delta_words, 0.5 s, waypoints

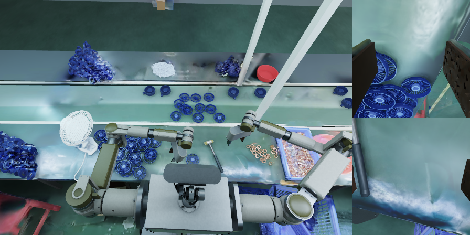R 365 1090 522, 0 100 0, 95 0 31, 84. L -22 1112 435, -27 96 -5, 21 1 -98, 51. Camera 1261, 0 84 54, 100 0 0

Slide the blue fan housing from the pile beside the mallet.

done
